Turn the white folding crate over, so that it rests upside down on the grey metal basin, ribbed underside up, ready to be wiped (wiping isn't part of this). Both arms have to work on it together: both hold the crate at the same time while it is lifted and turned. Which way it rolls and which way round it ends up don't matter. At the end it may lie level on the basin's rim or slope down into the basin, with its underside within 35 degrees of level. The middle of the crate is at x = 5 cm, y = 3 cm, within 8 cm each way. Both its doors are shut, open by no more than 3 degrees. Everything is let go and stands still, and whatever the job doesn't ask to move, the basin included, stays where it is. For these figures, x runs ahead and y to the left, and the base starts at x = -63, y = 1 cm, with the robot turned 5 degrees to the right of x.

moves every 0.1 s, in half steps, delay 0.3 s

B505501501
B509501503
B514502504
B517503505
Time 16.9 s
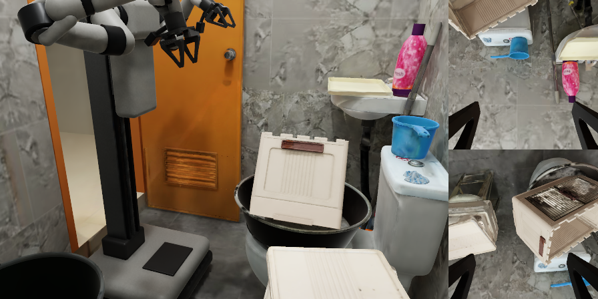C520 R473530515528596494534496594089e386501482 L506504617573563473535500594089e434519685

B518503505
B518503506
B518503506
B518503506
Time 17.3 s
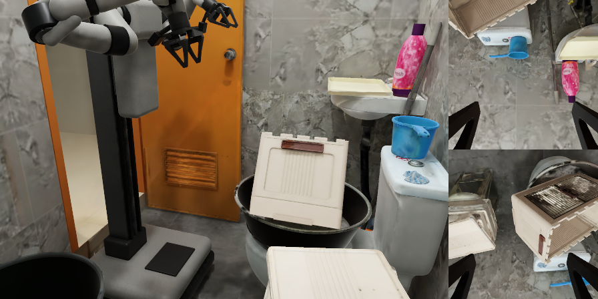C520 R476530514528596494533496594089e389501481 L509504617573563473535500594089e437519684

B518503506
B519503506
B519503505
B519503505
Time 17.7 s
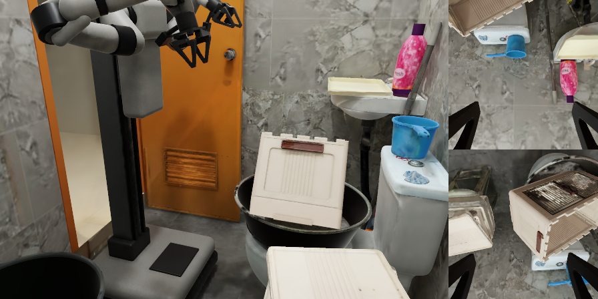C520 R482530514528596494532496595089e395501480 L513504617573563474533500594089e440519684

B518504505
B518504506
B518504506
B518503506
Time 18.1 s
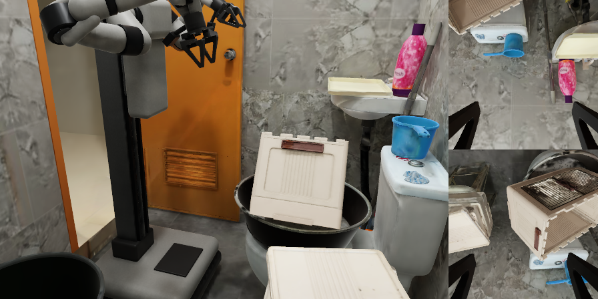C520 R487530514528596495531496595089e400501479 L517504617573563475532500595089e443519683

B518503506
B518503505
B518503505
B519503506
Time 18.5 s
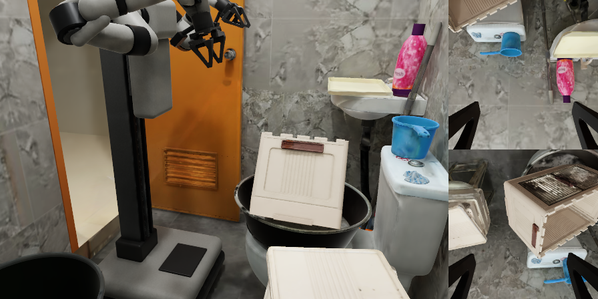C520 R492530514528596495530496595089e406501478 L521504618574563476531500595089e447519683

B519503506
B519503506
B518503506
B518503506
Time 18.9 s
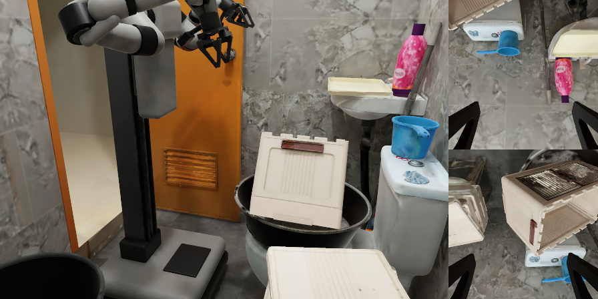C520 R498530514528596495529496596089e412501477 L525504618574563476530500595089e451519682

B518503505
B518503505
B518503505
B518503506
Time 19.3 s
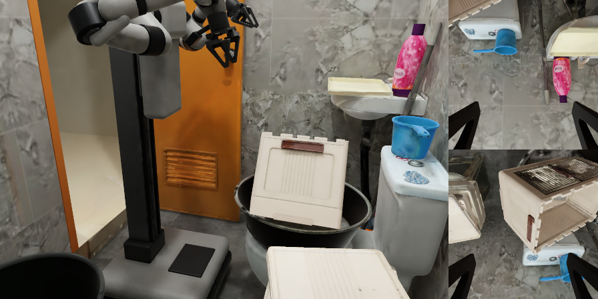C520 R504530515528596496527496596089e419501476 L530504619574563477529500596089e455519682

B518503506
B519503506
B519503506
B519503506
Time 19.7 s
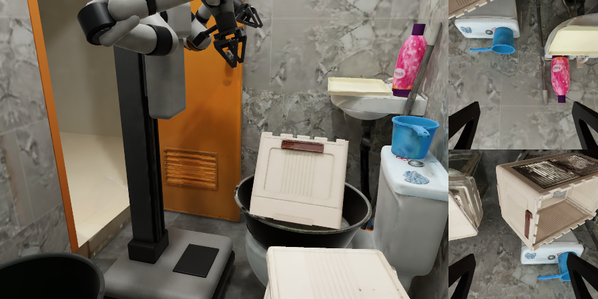C520 R510530515528596496526496596089e425501475 L535504619575563478528500596089e458519681

B518503506
B518503505
B518504505
B518504505
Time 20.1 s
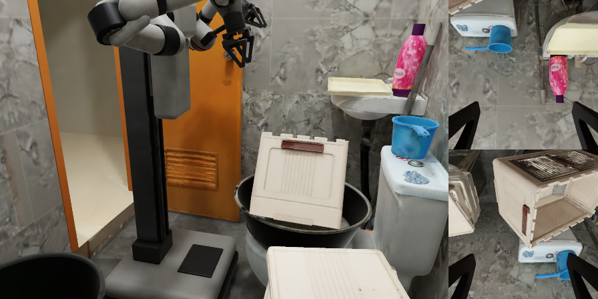C520 R515530515528596496525496597089e430501475 L539504620575563479527500596089e461519681

B518503506
B518503506
B518503506
B519503506
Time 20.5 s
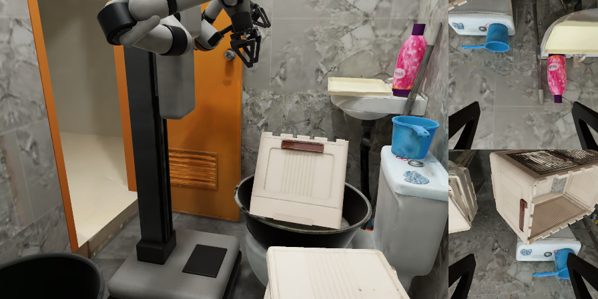C520 R521530516528596497524496597089e437501474 L543504620575563480525500597089e465519681

B519503505
B519503506
B519503506
B513503504
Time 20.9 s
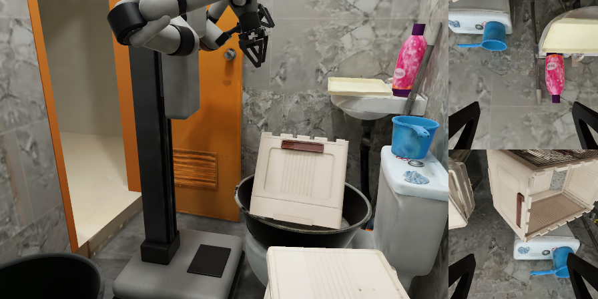C520 R527530516528596497523496597089e443501473 L548504621575563481524500597089e469519680

B508502502
hold
hold
hold
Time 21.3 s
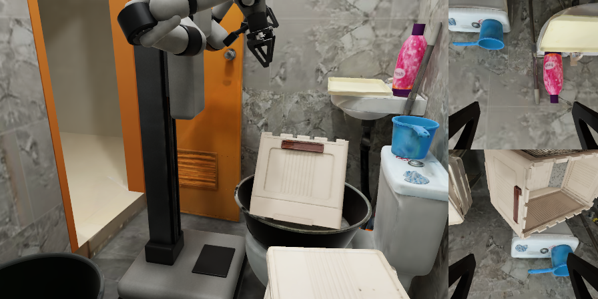C520 R532530516528596497522496598089e449501473 L552504622575563482523500597089e472519680

hold
R500502500 L500504500498500502500
R498504500502502500500 L500508502497498503500
R496508501506504499500 L499516504493498506500
R496512501508506500500 L499526504490496510500e496528493
R493520504510508500500 L499536506487494513500e493534489
R491522504512510499500 L497532507484494512500
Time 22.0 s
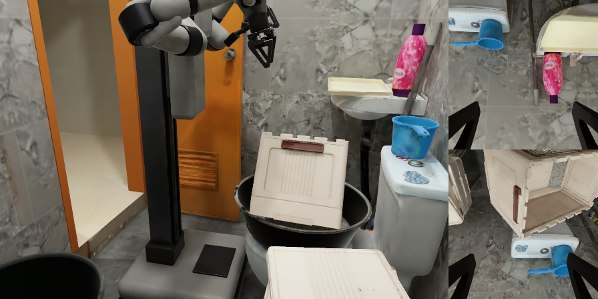C520 R532530516528596498522495597089e449502473 L552505622575563482523502597089e472520680

R489528505516512498500 L498544511477492517500
R489530505518514498500 L498558509474492522500
R487534505520514500500 L499564513473490525500
R485536505520516500500 L497566513471490525500
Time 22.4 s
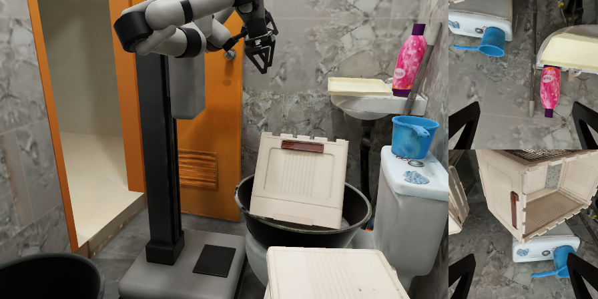C520 R531533516528596502527490596089e446505474 L552511624571567479519511598089e471524679

R485538505520516498500 L497570513471488525500
R485540505522516497500 L499568515471488525500e476538477
R485538505522516499495 L499566515471488525495e482540475
R485538505522516499495 L500560520473488525495
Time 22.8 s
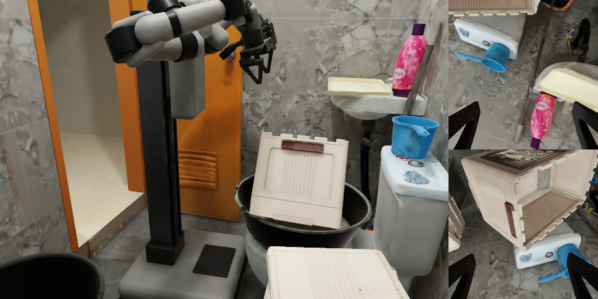C520 R528541517530594512537477590089e437514478 L551526625558574468509534594089e463530675

R485538505520516500495 L500562520473488525495
R485538505520518500500 L500570518471488527500
R487538505522518499500 L497566515471488525500e494546481
R485538505522516499500 L499566515471488525500e501564485
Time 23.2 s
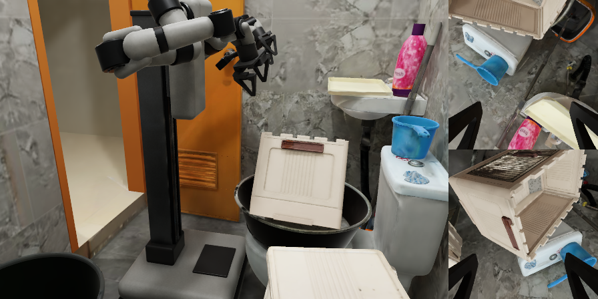C520 R525548517533592521544466583085e429520483 L551537627549576457496551586085e459536672

R486544503522514499500 L501570514471488525500
R491536504512512499500 L503550512485492516500
R490538502511510502500 L498554511485494516500
R495530503504508499500 L499542504488496511500e507562503
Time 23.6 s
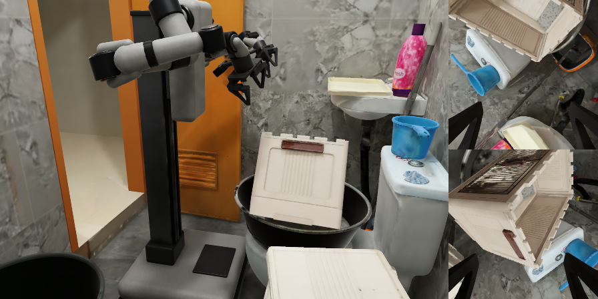C520 R523554518537587532553452570083e422529489 L551551631537573443477567570083e457543669

R492538500510510500500 L498560511484492518500e502566500
R492530502506510499500 L499542506488496511500
R492536500510510500500 L501556512483494516500
R494530501506508499500 L499540506490496510500
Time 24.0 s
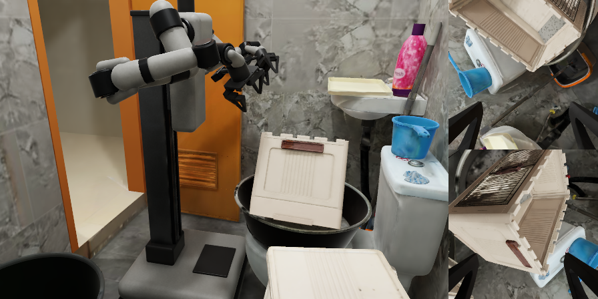C520 R521559519539584537557447562083e419540492 L551559632532570436467571562083e458552670

R492538500511510502495 L498558511486494518495
R492530502506508499495 L499542504489496513495
R492536500510510500500 L498558511484494518500
R492530502506508499500 L497542507488496511500
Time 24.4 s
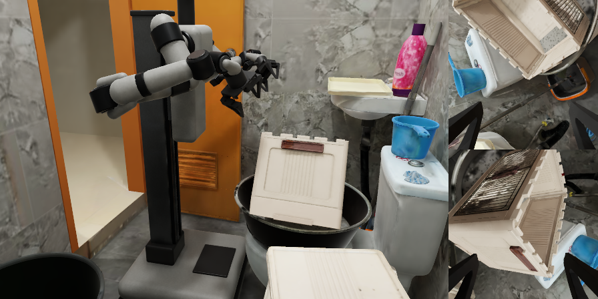C520 R519562519541582540560443556083e418550494 L551565634529566431459574553083e458560671

R490540502510512500500 L498558511484494518500e499568496
R489544498515510503500 L498570511478492521500e499572494
R490538502511512502500 L500556510483494516500
R492536502510512498500 L500552510483494514500
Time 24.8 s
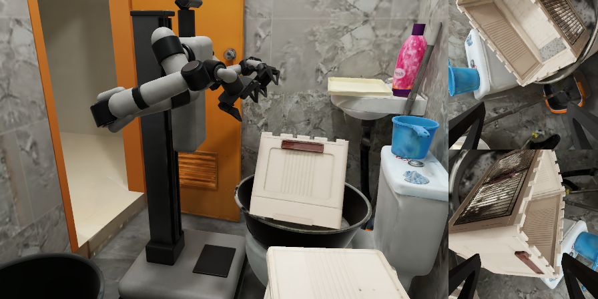C520 R518566519544578544563438547079e416562497 L550572635525561425449575543079e458570672

R495540497516510496500 L502564510477494517500
R496536501512510497500 L504552509485496514500
R502530500511506493500 L506552507482498512500
R507530494514504491500 L510556508476498512500e512538497
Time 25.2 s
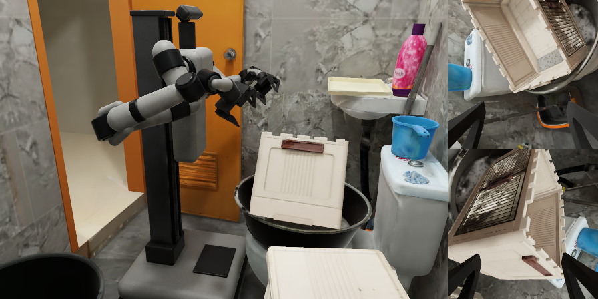C520 R516571519548574548565434537079e414574500 L551581637522552418439573530079e458580672

R514524491521500485494 L516562509471500515494e518526498
R522512487522498481494 L521546510469500507494
R530504477521496477495e528542498 L526540506470504503495
R535500472521492473500e543548490 L530540506469506501500
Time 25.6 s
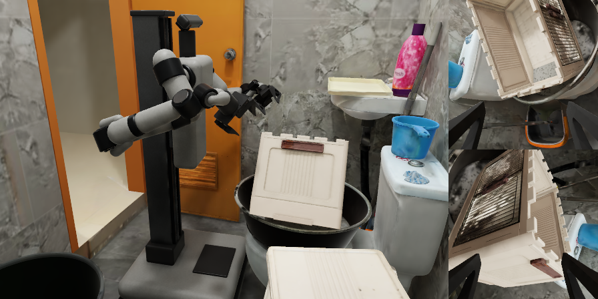C520 R517577518552566554563428528077e414583503 L552593638518541410430569518077e460588672

R542488470520488469500 L534536507471508498500
R548486467519488467500 L536534506472508496500e582478527
R549488471519486467495 L538532506472508494500e595472524
R547488471519486467495e569538460 L541530507472508494500
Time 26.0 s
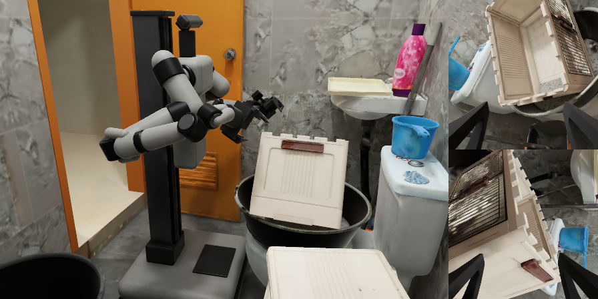C520 R523579515558548566550415517072e419589502 L557603639514519403428569503072e468589672

R548488469519486467500e574550457 L544526503476500493494
R531492481510492479500 L533516509490500494494
R510500492503498493500 L516508509494506493500e514530517
R518504490507492486500 L512532497490502500500
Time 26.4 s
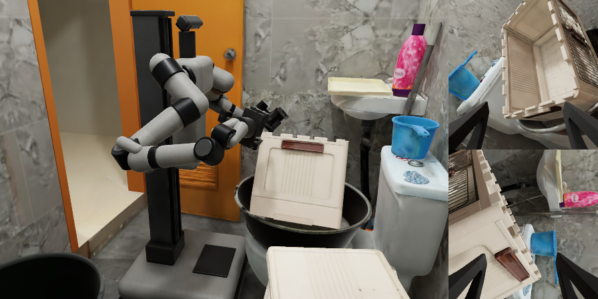C520 R532577509558524578530405507067e429593495 L563610639510496401428569490071e485586676

R519512494508492488500 L510534498490502500500
R510506492503498493500 L502526500492504500500
L499518504497510497500e490552510
R517508494506494488500 L512528497493504497500
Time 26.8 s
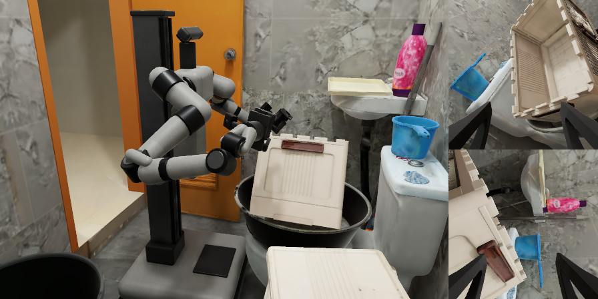C520 R536576506556514581520402502067e437600489 L568611640510490401431571485066e491589678

R517510494504494489500 L509532496492504500500
R511508493503498495500 L502528502491508498500e495564503
R516502488506494488500 L512530497489502498500
R518508490504494491500 L512528497491504498500
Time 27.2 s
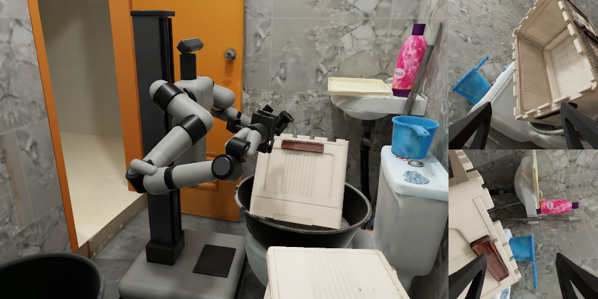C520 R538575505555508583515401500067e441606485 L569613640508485401432571484066e491599679

R509506494503498493500 L504524501493508497500e496566501
R511504493500496490495 L509528496494504493500
R513508493501496494495 L509532494494508493500
R520504487502494489500 L514536489494504493500
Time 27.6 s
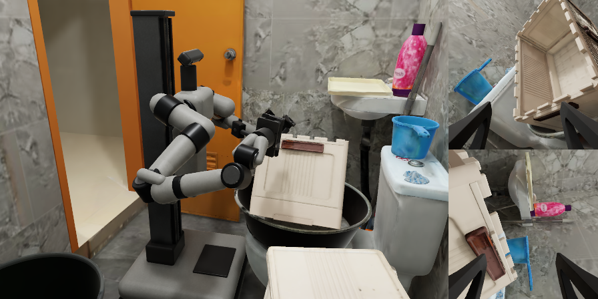C520 R541576503553503585511401497067e446611482 L571616640507479402432570480066e491608679

R512504491500496492500 L509528496496508491500
R515508493497496495500 L513530487501504487495
R507506496495498495500 L508528492502508489495
R513510493493496495500 L513534485503508487500
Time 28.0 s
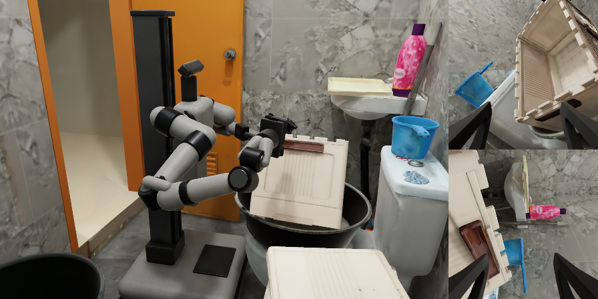C520 R544575502550500587506400497063e451616477 L573619639504476403434572479066e492619678

R511516493485496499500 L515542474512506479500
R511520495478496503500 L518544463519506473500
R507518503472496504500 L518538463524504470500
R507522503469498507500 L518538459528502467500
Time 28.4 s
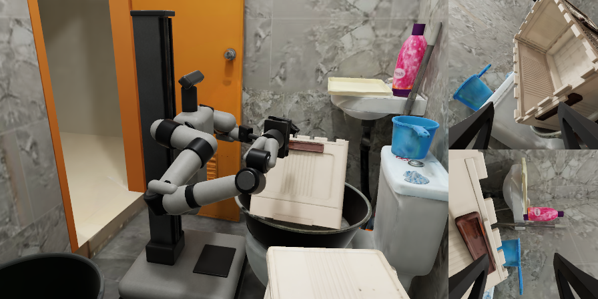C520 R546575500548501588504400499063e455617474 L576623636500477403439577482062e496627678

R504518501467500509500 L517532457528500467500
R502510502467500509500 L517524457526500470500e528522477
R502508502471498508500 L518520461523498472500e520524479
R502508500475498506500 L515520468518498478500
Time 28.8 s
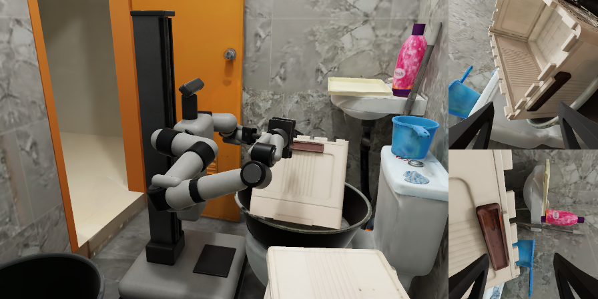C520 R548579500546519587508402518063e458611471 L579632628495496400456590498062e504630675

R502508498482500504500 L509514477511498483500
R502506500486500503500 L509508484509498486500
R502506498487500505500 L506510482510500488500e510500498
R500506498486500503500 L506510480508500490500e510496500
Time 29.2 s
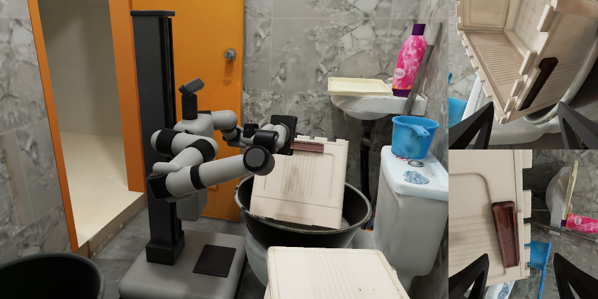C520 R548581500544537582513407535063e459603470 L581637620496513401471595514062e508633671

R500502498490500500500 L506504488505500493500
R500504498492500502500 L505504495505500493500
R500504498492500502500 L505506493505500493500
R502504498492500502500 L504508491507500492500
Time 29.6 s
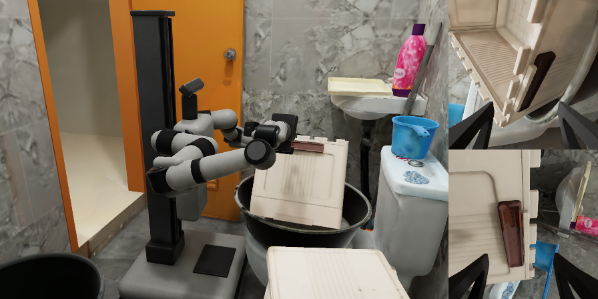C520 R549581500542544579516410541063e459599470 L582639617497519402478596519062e510634670

R502504498492500502500e500480502 L502508491505500495500
R500504500492500500500 L502506491505500495500
R500504500494500501500 L503508493505500495500e502500502
R500504498 L501508496e501498506
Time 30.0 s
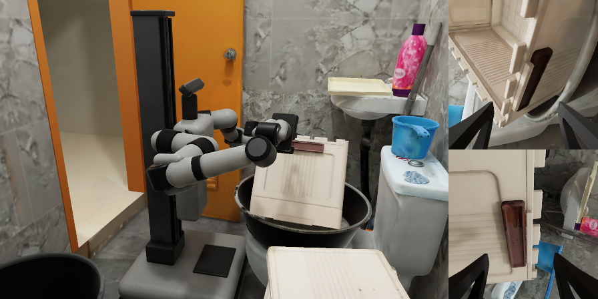C520 R549582500542547578517412544063e459597470 L583640616498523403482596522062e510635669

hold
hold
hold
hold
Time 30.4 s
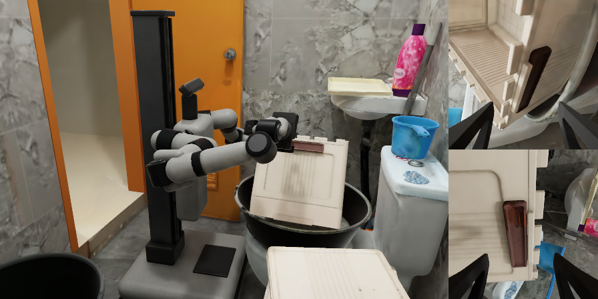C520 R549582501541551576518414548063e459595470 L583640614499525403485596525062e511636669

hold
hold
hold
hold
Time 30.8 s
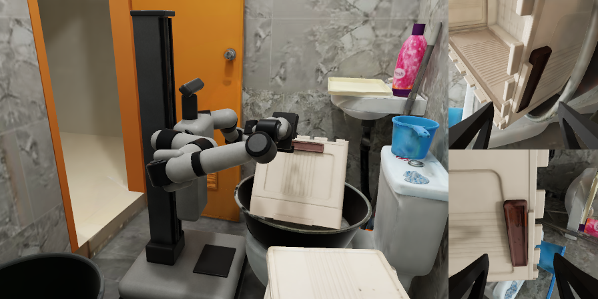C520 R549582500541551575518414548063e459594470 L583640614499525403485596525062e511636669

hold
R503506503500496500500 L500504492504500499500
R506508507502494502500 L498506484506502499500
R514510515505492503495 L497506466512506497500
R519508522503488503495 L497512451518506496500
R522516524502486508500 L498508443519508494500
R522526524502486510500 L497508451518506496500e511498493
R516526517504490509500 L498506466514504497500e509490502
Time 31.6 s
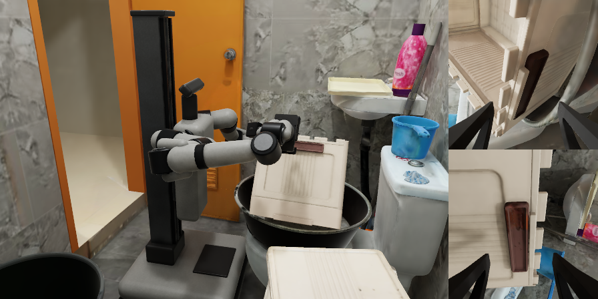C520 R550583501538550578516413547061e460587471 L583641612498530405486594530062e511636668

R513522513504494507500 L498506472510504498500
R510512516503496503500e516520498 L498508474508502498500
R508508517504496501500e511526495 L496508474506502501500
R507516505 L498506482
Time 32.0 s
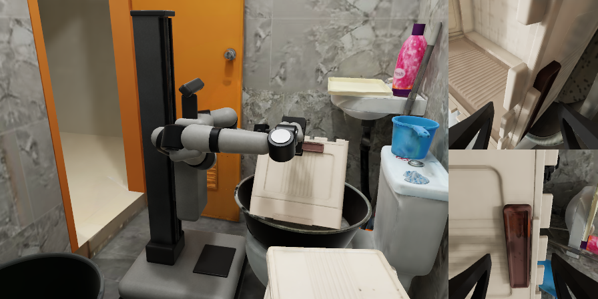C520 R553587505528552581516414549058e469575476 L583643602495542410491590543062e513637666

R507518505 L499510488
R508510508 L497510486
R505506511 L497510484
R506508509e501530494 L497510484e502504498
